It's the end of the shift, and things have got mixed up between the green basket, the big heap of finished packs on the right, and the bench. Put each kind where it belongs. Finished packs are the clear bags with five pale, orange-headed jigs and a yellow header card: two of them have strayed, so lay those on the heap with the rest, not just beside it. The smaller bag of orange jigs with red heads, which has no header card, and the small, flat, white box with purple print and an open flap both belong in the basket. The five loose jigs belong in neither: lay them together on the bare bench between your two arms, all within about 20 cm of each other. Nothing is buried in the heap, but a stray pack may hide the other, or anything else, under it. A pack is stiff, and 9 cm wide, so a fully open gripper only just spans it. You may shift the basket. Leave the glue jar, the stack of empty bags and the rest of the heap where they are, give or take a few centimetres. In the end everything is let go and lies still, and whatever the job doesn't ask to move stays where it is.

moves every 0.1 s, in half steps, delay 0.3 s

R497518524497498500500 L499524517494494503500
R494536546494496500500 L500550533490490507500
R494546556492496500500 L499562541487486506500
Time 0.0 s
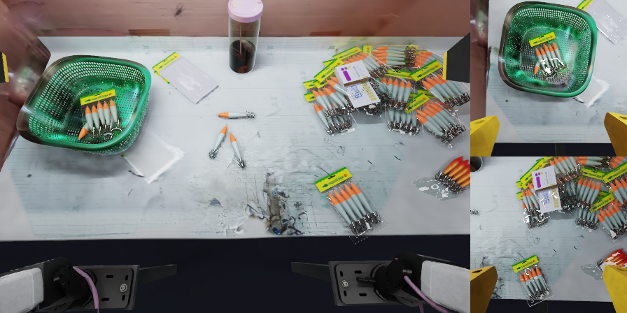C566 R586562311496588547600502504095 L408560307499588548600499505095

R491556565490494498494 L495570548485482508500
R490556566493496498494 L489566553487478509500
R490554566493496498500 L490564552488478511500
R490556569493496498500 L492568553488476511500
R490558572493496498500 L490570552488476511500
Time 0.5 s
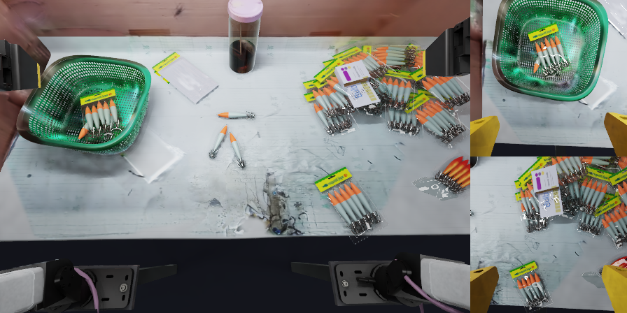C566 R586569320495590543600502507091 L410571312495591540600502508095

R490552572493496498500 L489568550488476511500
R488548573494496497500 L489570550485476511500
R489542575496496498500 L491572549485478511500
R490542572497496497500 L492568548485478511500
R490544572494494497500 L492562551487478512500
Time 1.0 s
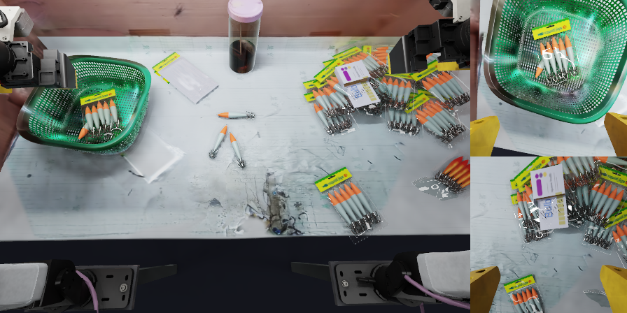C566 R584582333494593536599502510089 L409585322486595529598509518095

R487548572494494497500 L493556555488478511500
R487548572493494498500 L492554553488480511500
R487550569492494497500 L493558549488480511500
R485552567492492497500 L492562545485480511500
R487552560490492495500 L494560541485482511500
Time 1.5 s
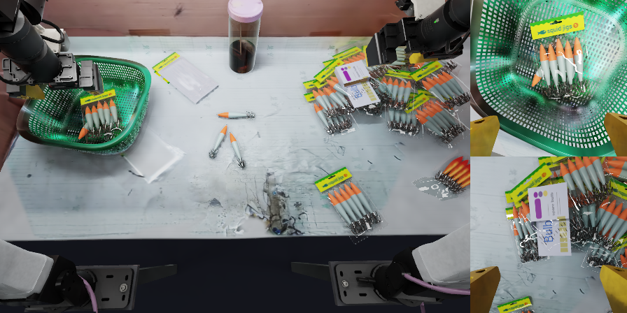C566 R583592347494595532599502513089 L409601332478596515595517526095

R487538533490494498500 L496538525488486508500
R489534524490494498500 L495530507491490508500
R491530517490494498500 L495520494494494505500
R490530522492492497500 L495520494494494505500
R489534518489492497500 L496528493494496505500
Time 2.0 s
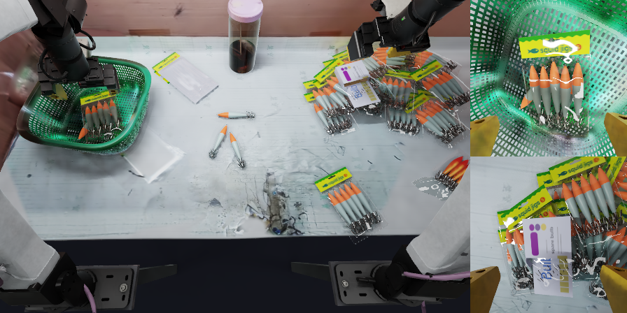C566 R581601361494596529599502515089 L409614342474596506592523532095

R488530505487494498500 L496526490493496504500
R490528495490494498500 L496524487493496504500
R491526490490496498500 L498516489493498504500
R492528488493496498500 L496514487493498504500
R492532491493496498500 L496512487493498504500
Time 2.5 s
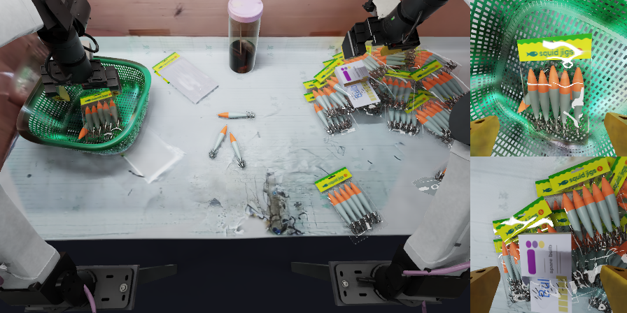C566 R581605366494596528599501517089 L409616343473596507591523534095

R492534491493496498500 L498512486490498504500
R492526497496496498500 L498510489491498502500
R492522497 L498508489491498502500
R492518494496496498500 L499502493
R490514492496496498500 L500496497
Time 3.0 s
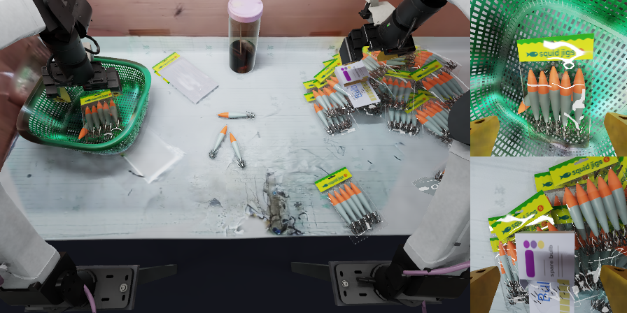C566 R581609366494596526599501517089 L408617342472596506591524534095

R490512492496496498500 L501494501
R490510492494496500500 L501494504
R492510491494496500500 L500494506
R492508491494496500500 L500496506
R495508491494498500500
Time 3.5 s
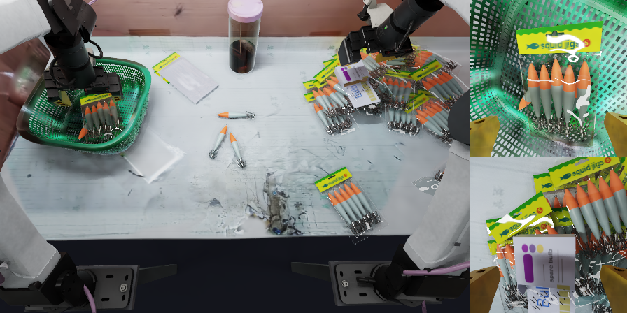C566 R581610366494596526599501517089 L408619340471596502590526534095

R499508493
R500508494
R500506497
R501504499
hold
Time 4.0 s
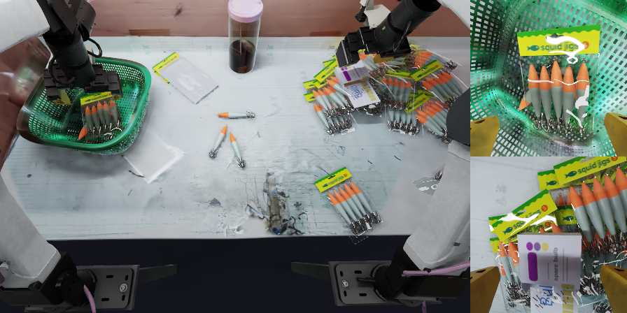C566 R580610366494597525598501519089 L408618341471596503590526534095

hold
hold
hold
hold
hold
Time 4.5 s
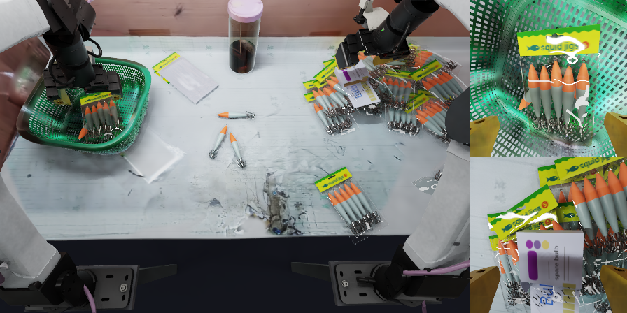C566 R580611365494597523598502519089 L408618341471596503590526534095

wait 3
R500510506508500490500 L498514507508500503500
R498522507515502481500 L498528513517500506500
R497536506517502480500 L498538513521500508500
R497520508519500483500 L498532513524502508500
R500490521523502490500 L499512520525500507500
R502490517519502497500 L499498523521500505500
R501488513514502498500 L498488521520500504500
R501494510513502499500 L498490513514500503500
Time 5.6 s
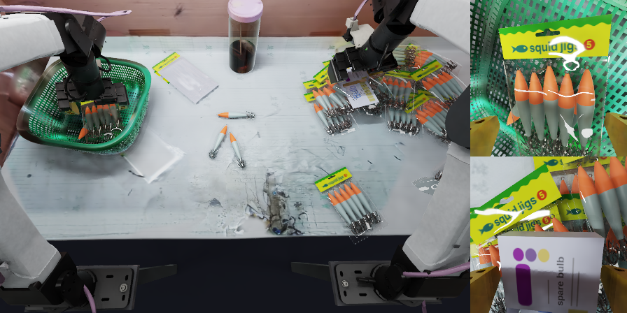C566 R579622364503597524598492520089 L408628341469595506590528534095

R502492509510504499500 L500498503510500502500
R504492504507504499500 L500498500507500502500
R504490502506504497460 L497498497506500500500
R503490500506504497460 L494498497
R503492497504504499460 L488492490
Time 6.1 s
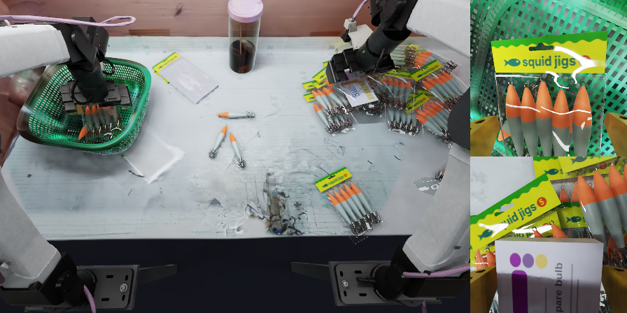C566 R579623366503596528598491520089 L408631343467594512590527536095

R502492496503502500460 L482488486
R502492496503502500460 L478486485
R502492496501502499460 L472482485507502499500
R500468494 L471484483513500494500
R499444493 L474486483516502488500
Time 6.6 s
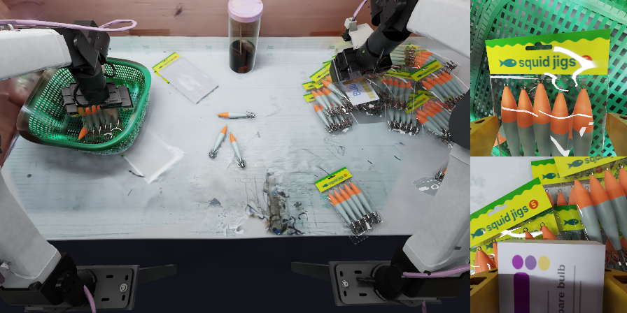C566 R579622366504595530598490519071 L408632343467594512590526536095

R487422480 L483488491519502483500
R473402473 L491486502524504481500
R469406474507500502490 L498484507523504484500
R469418477507498502490 L502486509525506483500
R476438479 L502488509526506481500
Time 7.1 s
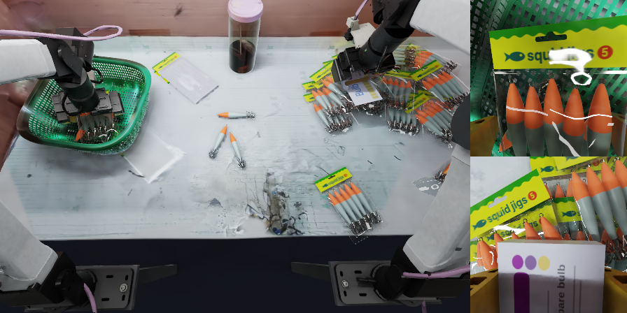C566 R579619364506596528598489518071 L402634339471594515590521538095

R487462485 L502490509528504480500
R490474492 L504492510529504479500
R494480497 L508490512522504485500
R494480500 L512486513516506491500
R496480501 L511484512512506495460
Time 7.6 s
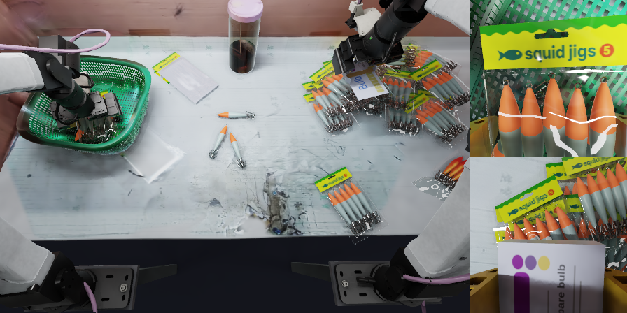C566 R575608359505595530598489519071 L402636339480595525591508540095

R494480503 L511486506509504498460
R496480504 L508486503507504496460
R494480505 L508486503507504496460
R497484506 L506486503507504496460
R498490504 L507458502506504497490
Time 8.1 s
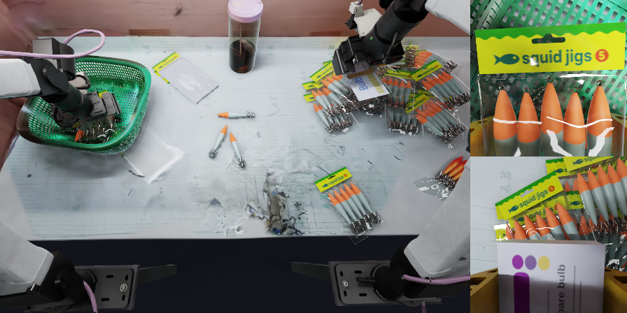C566 R575608358506596529598489518071 L402636340484594530591503541090

L507428502506504497490
L516410494506504500490
L520404492506502500490
L522414491
L522432488
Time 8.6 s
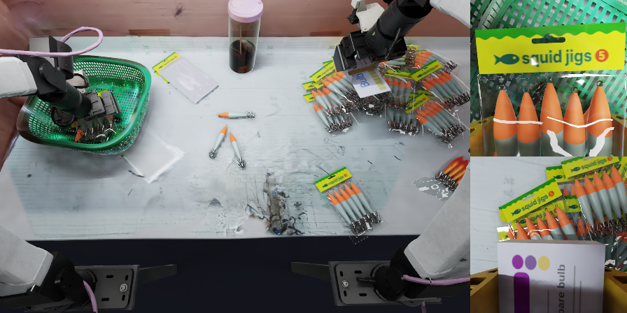C566 R574605359505595531598489518071 L403633339485594530592502540090

L516448488
L509460492
L507462493
L507460496
L509458498507498502490
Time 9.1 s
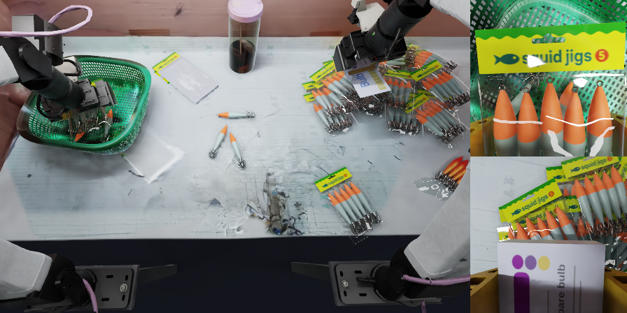C566 R574605359505595531598489518071 L407622337486594531592501538090

L509458498507498502490
L507460496507498502490
L506462495
L504468496
L503474497
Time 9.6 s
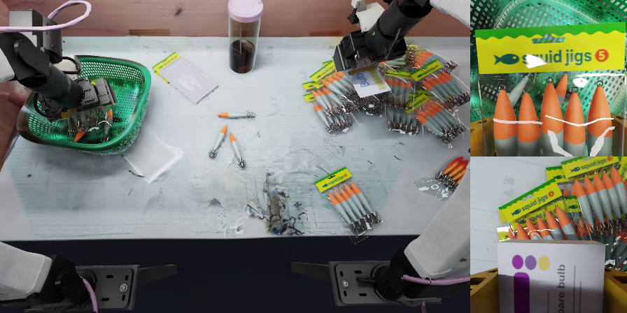C566 R574605359505595531598489518071 L408620336487594531593500538089

L500478500
L499480501
L496478501
L497478503
L497480503
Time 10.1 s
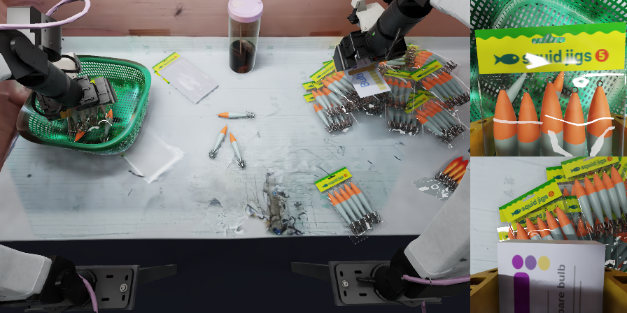C566 R574605359505595531598489518071 L410618335487594532593500538089

L498484504
L498490504
L498494504
hold
hold
hold
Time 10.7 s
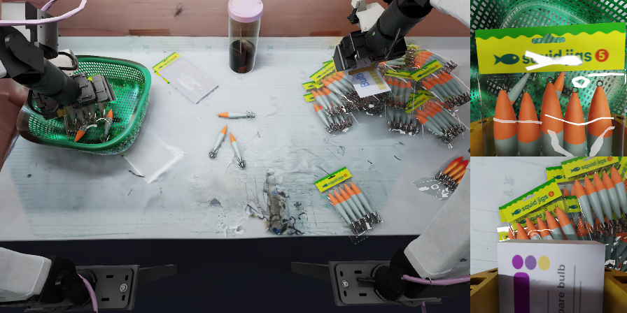C566 R574605359505595531598489518071 L409615335486593533592500539089

hold
L500470500
L500440500
L500444500
L519448483
L537464461493500498490
L556482443489500499490
L565490441492500500490
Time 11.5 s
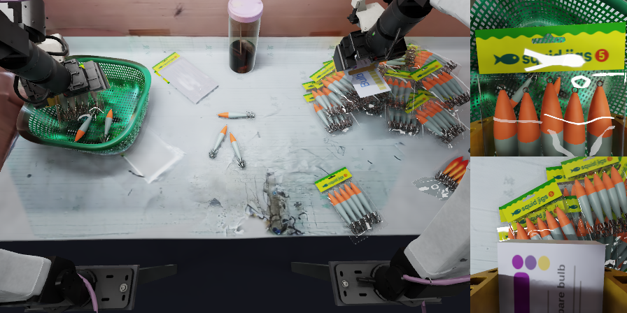C566 R574605359505595531598489518071 L409608337485592536592500539089

L565502438493498498490
L561516431490496498490
R481506479499506501490 L560526429489494499490
R464512457500510503490 L561528431487494501490
R450514440498514504490 L558524433490494501490
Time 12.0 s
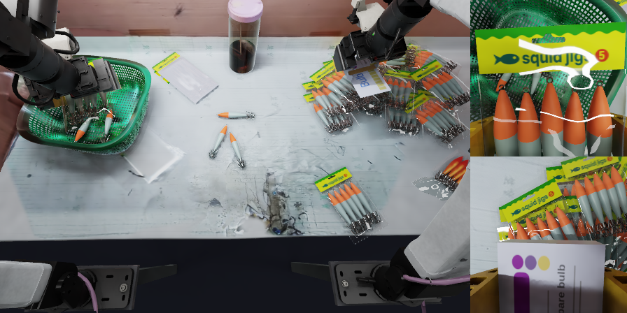C566 R574605359505595531598489518071 L422599329487592537593499536089

R440504428501516504490 L556522433490494501490
R439490436507520505490 L553522433491492502490
R445490437510522505490 L553522433490492504490
R449496435508524503490 L553528433490492504490
R451502434507524502490 L550534433490492504490
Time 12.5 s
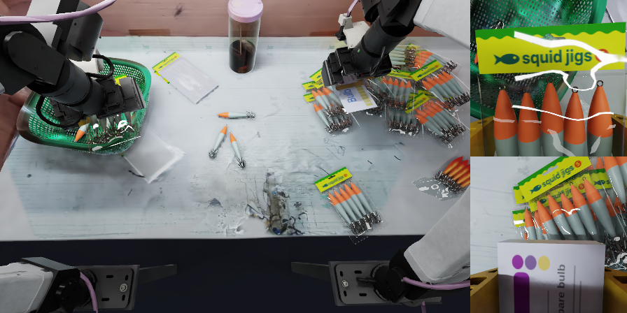C566 R567610351504596526598492516071 L436600319489593535594498535089

R451504434507526502490 L547538433490490504490
R451508434507526502490 L545548437490490504490
R452510433506526503490 L541556441491490505490
R456512434506526503490 L538562444491490505490
R458516436507526502490 L535572452493492507490
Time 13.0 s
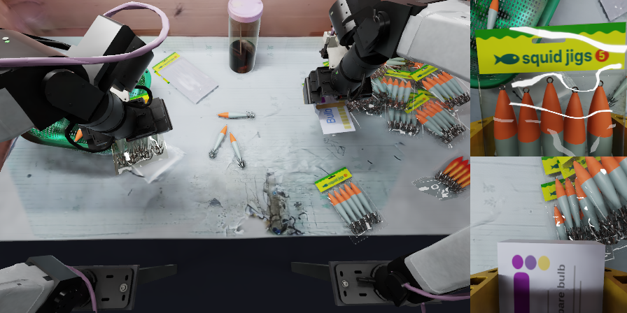C566 R554611336504596527600495506071 L452601307490593534594498533089

R458520436507528502490 L533580459494492505490
R458524436507528502490 L529590463493492507490
R459526437507528502490 L527600464493492507490
R462528437507528502490 L527600467495494507490
R463528439508528503490 L527598470495494507490
